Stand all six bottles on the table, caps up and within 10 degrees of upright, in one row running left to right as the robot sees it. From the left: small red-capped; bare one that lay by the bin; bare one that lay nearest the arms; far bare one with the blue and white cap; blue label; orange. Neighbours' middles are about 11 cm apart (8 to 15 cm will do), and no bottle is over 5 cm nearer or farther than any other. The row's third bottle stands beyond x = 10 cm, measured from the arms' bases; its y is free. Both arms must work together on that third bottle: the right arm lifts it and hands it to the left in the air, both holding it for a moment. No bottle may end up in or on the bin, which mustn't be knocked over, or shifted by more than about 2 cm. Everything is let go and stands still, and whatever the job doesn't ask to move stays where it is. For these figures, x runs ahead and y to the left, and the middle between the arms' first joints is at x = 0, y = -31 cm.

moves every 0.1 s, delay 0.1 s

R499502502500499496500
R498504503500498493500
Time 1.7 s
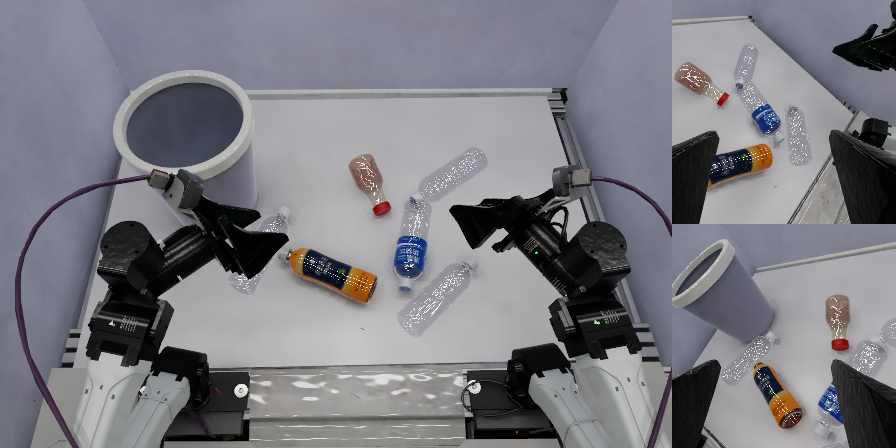C560 R552664354447505585574552543086 L474660339578500563557457430087

R497508506500497487500
R497508508501495482500
R496505509503493478500
R495501509504491475500
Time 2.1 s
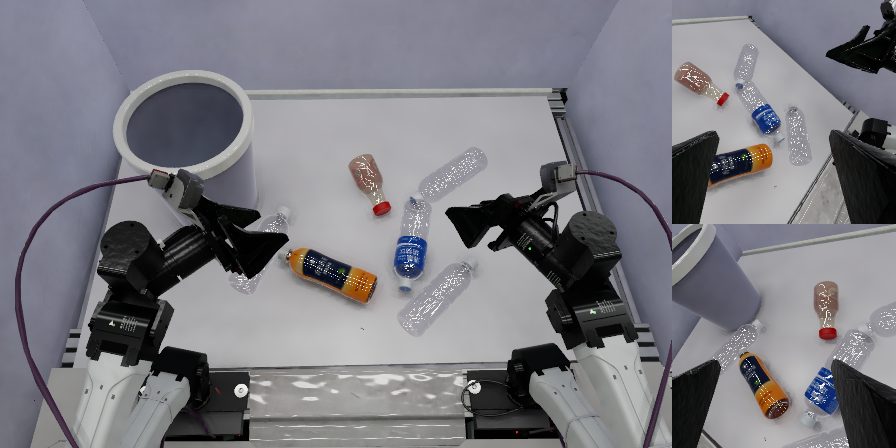C560 R552670356447514583578546542086 L474660339578500563557457430087

R494502510504488473500
R494503511504487472500
R495506513503486472500
R495508513502485472500
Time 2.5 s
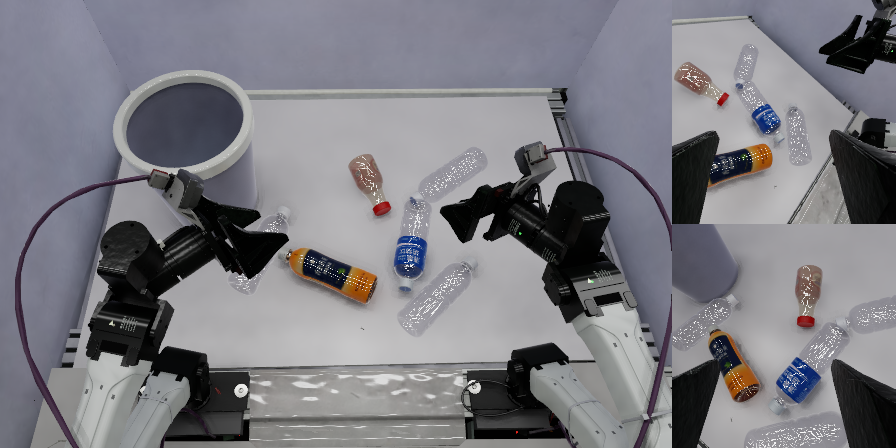C560 R551674362445531577583525550086 L474660339578500563557457430087

R495508514502484473500
R495507515502483474500
R496507516501482474500
R497508517501481474500
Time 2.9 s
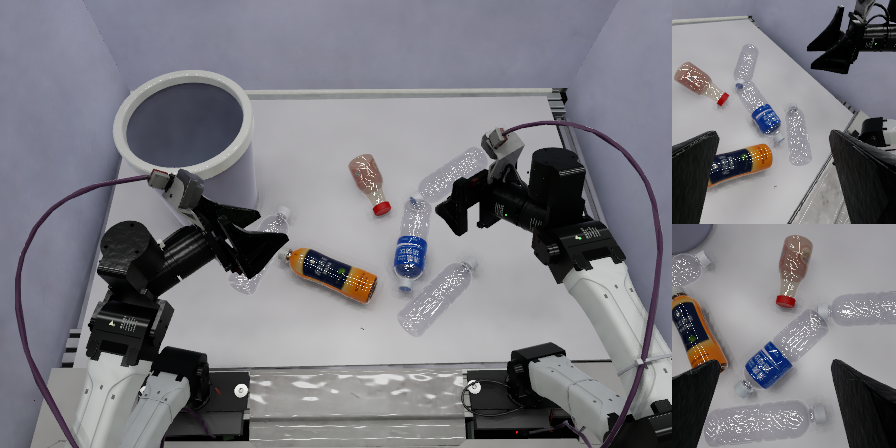C560 R550681367445547569581509558086 L474660339578500563557457430087

R497506518501480475500
R498508519501480476500
R499511519500479476500
R501511520500479477500
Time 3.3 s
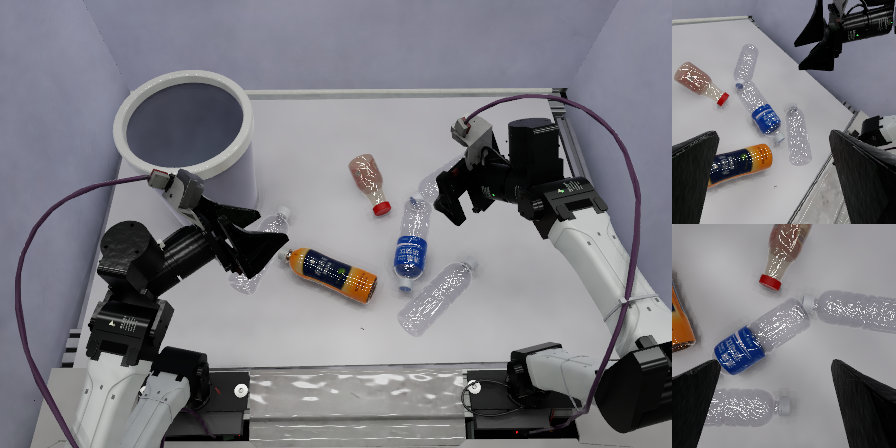C560 R549686374447562557570494571086 L474660339578500563557457430087

R502511521500479477500
R504512522499479477500
R505513521499478477500
R506514521499477477500
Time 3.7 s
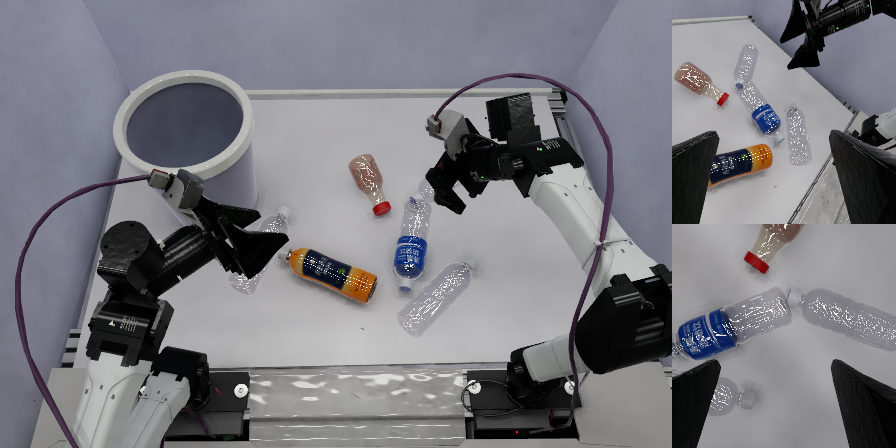C560 R550693383452576543551484584086 L474660339578500563557457430087

R507516520499477477500
R507516520498476478500
R508516519498476479500
R509515518497475479500
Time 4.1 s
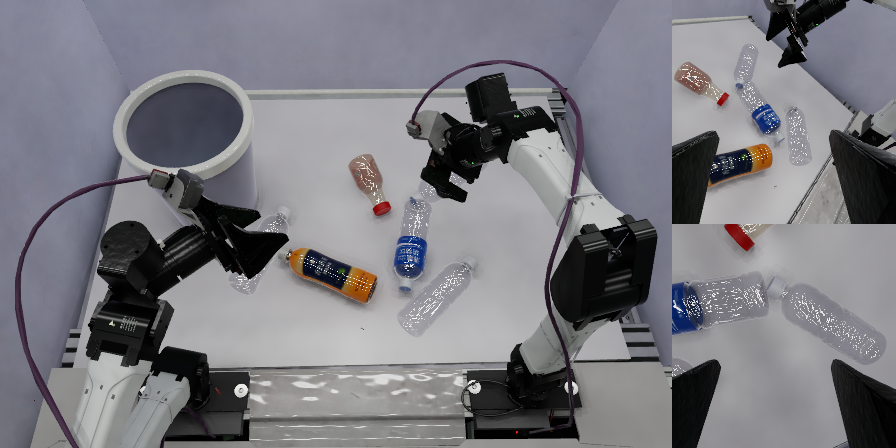C560 R551699390460585533532479592086 L474660339578500563557457430087

R510516516497475480500
R510515515497474480500
R510516513496474480500
R511515512496473481500
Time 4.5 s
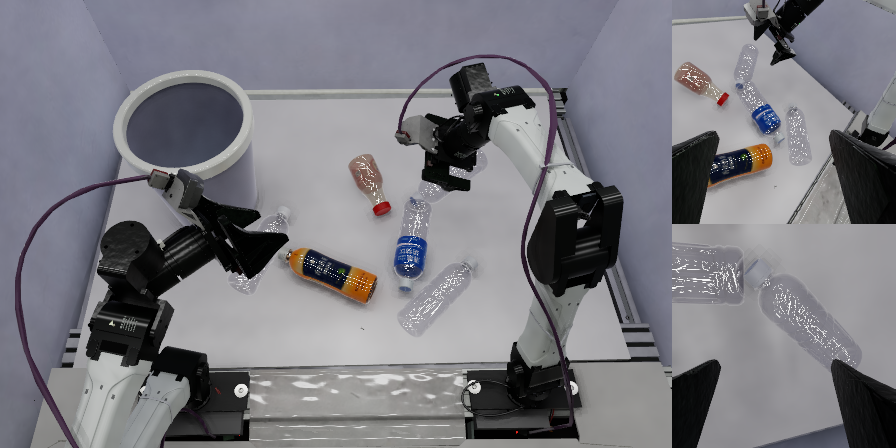C560 R554706397469593523508479597086 L474660339578500563557457430087

R510514510495473481500
R511513508495473482500
R508507502496479486500
R507506499496480487500
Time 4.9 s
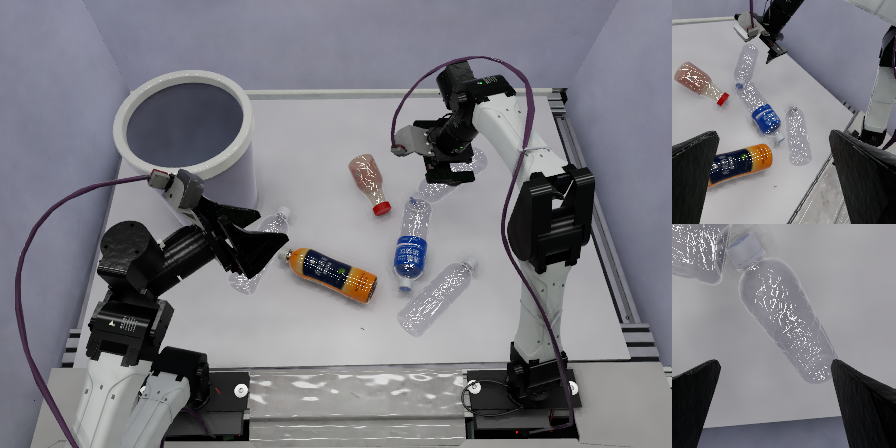C560 R556713403480597514483483597086 L474660339578500563557457430087

R506503498496481488500
R505502501496481489500
R504504500496481490500
R505505497495482490500
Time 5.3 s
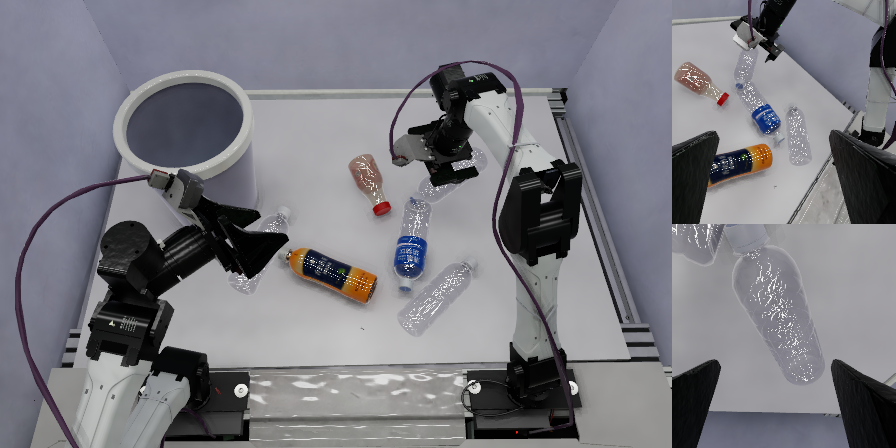C560 R558716405488599510466487593086 L474660339578500563557457430087

R504503496495482490500
R502499496496485492500
R502499496496485492500
R502500495495485492500
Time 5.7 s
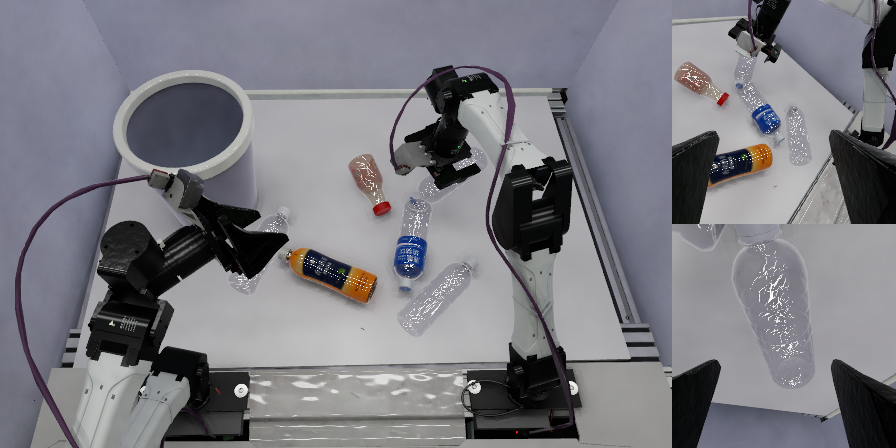C560 R559718406494600506453492588086 L474660339578500563557457430087

R502499495495487492500
R502499494496489493500
R501498492496492495500
R501496492496494496500
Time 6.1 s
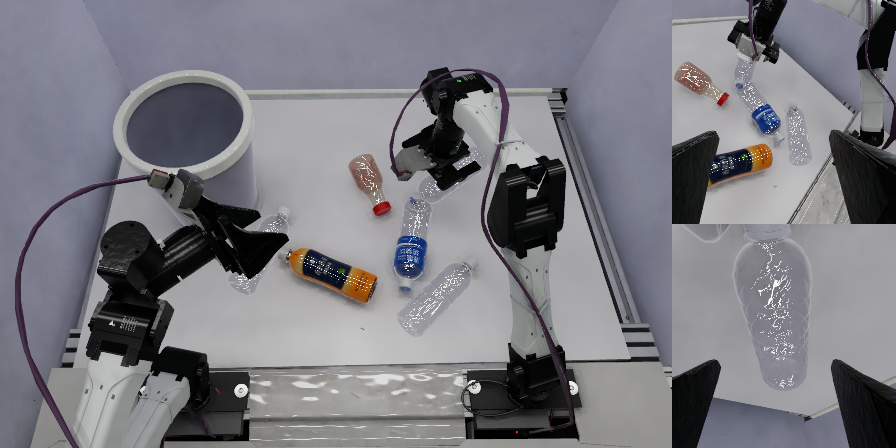C560 R559720407497600504444495583086 L474660339578500563557457430087

R501496491496496497500
R501496492497497497500
R501496492497497498500
R501496492497497498500
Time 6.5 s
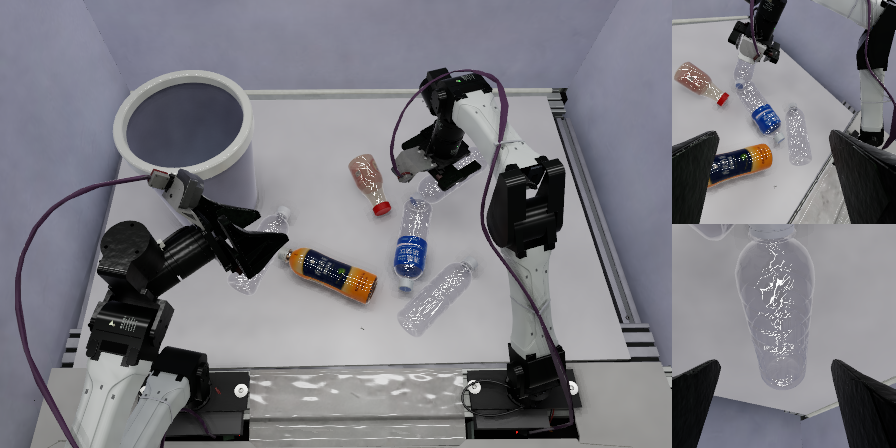C560 R559720407498600504442496582086 L474660339578500563557457430087

R500496492497497498500
R500496492497498498500
R500496492497498498500
R500495492497498498500
R500496492497498498500
R500496492497498498500
R500495492497498498500
R500496492497498498500
R500496492497498498500
R500496492497498498500
R500496492497498498500
R500496492497498498500
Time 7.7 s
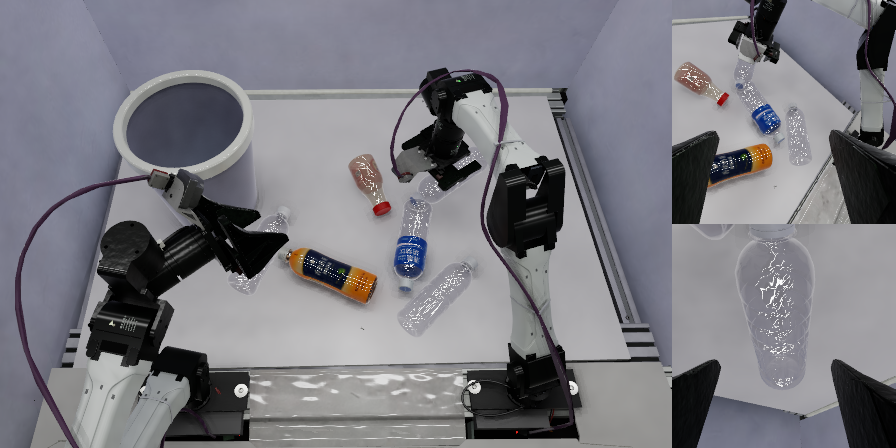C560 R559720407499600503442497581086 L474660339578500563557457430087

R500496493497498498500
R500496495
R500497498
R501499499
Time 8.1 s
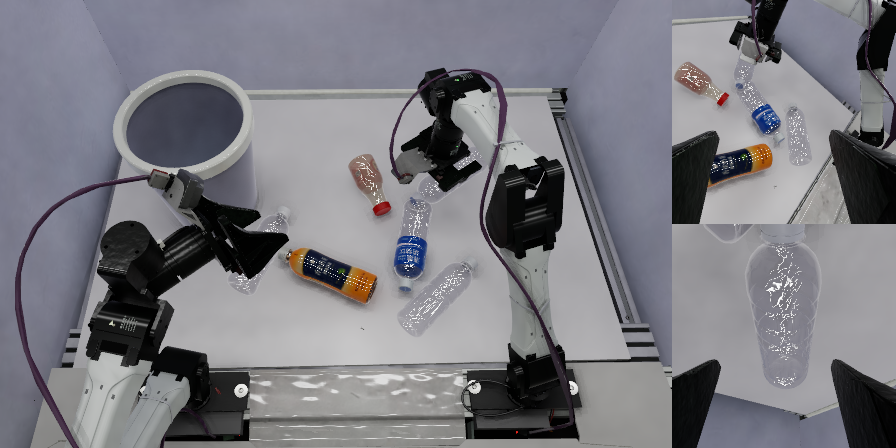C560 R559719405500600501441499580086 L474660339578500563557457430087

hold
hold
hold
hold
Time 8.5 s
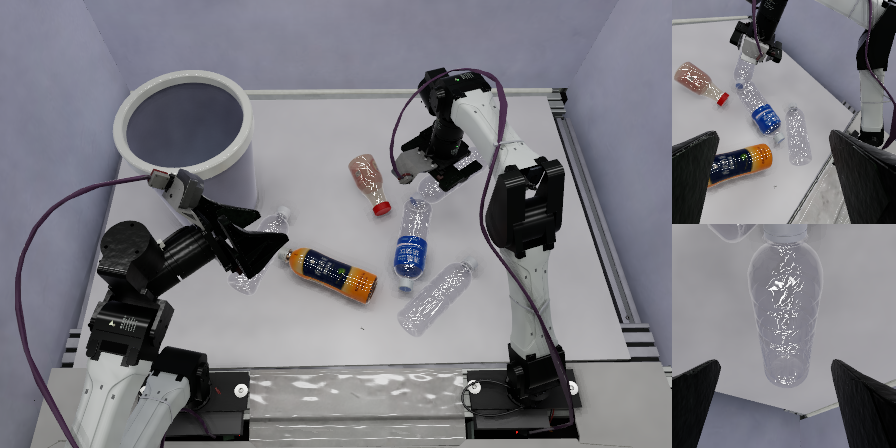C560 R559718405500600501441499580086 L474660339578500563557457430087

R499509502
R498517504
R497531507
R496544508
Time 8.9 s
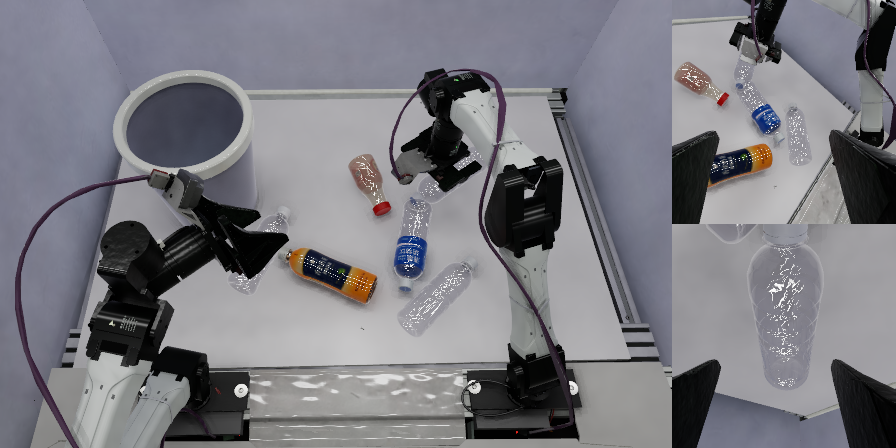C560 R559720406500600501440500580086 L474660339578500563557457430087

R496539506
R497539506
R497535507503500501500
R498531505503500501500
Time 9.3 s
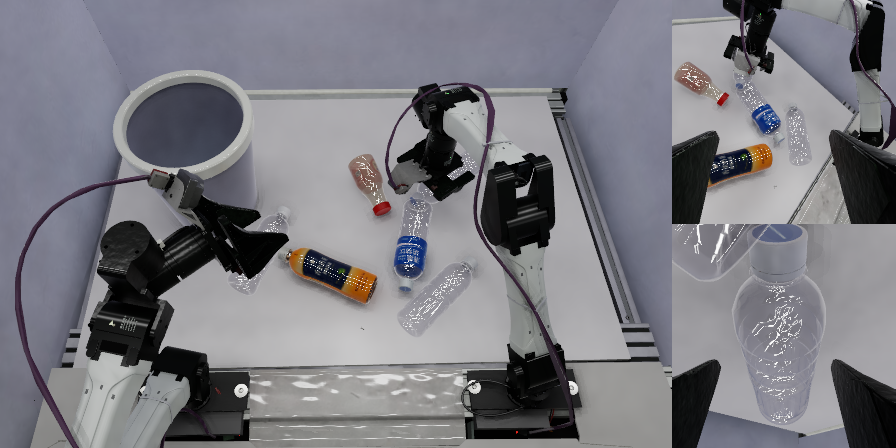C560 R558731406501600498440502580086 L474660339578500563557457430087

R498529504
R498520505503500501500
R498514504
R499510502502500501462
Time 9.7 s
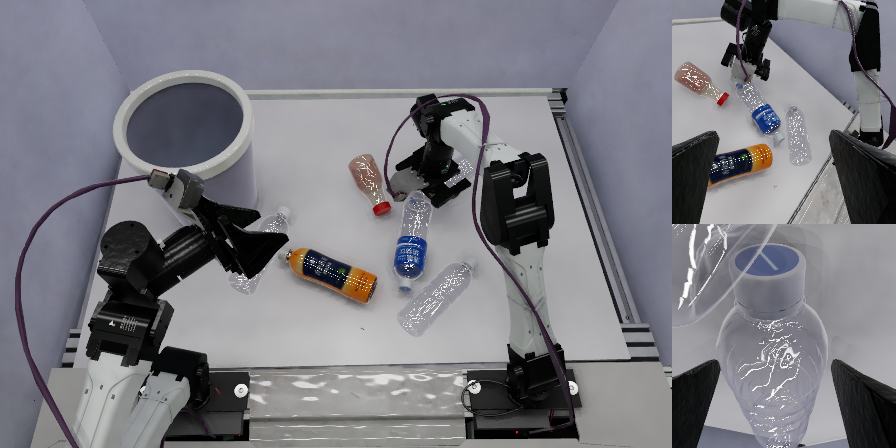C560 R558738407501600500440500580086 L474660339578500563557457430087

R499508501501500501462
R500508499500500500472
R500507499500500500484
R500507499500500500484
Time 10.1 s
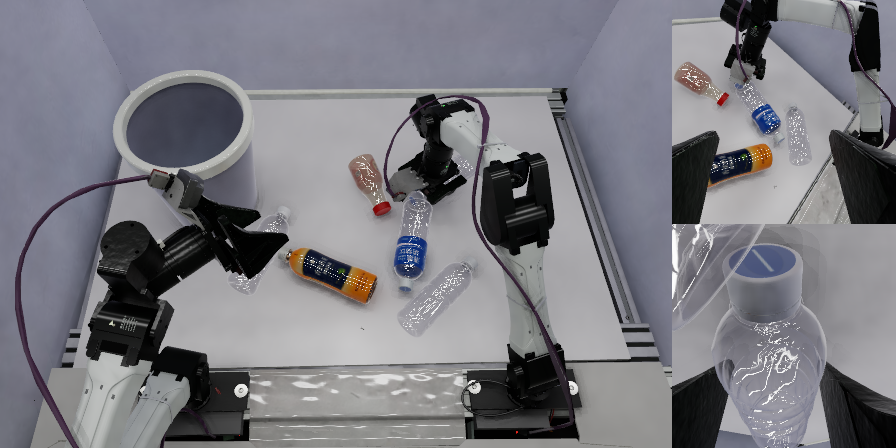C560 R558738407501600501440500580064 L474660339578500563557457430087

R500507499500500500484
R500507499
R500507499
R500507498
R501507498
R500498498
R500489498
R500475498
R500461499
R496453504502504506490
R493453505504508512490
R491461506504511518490
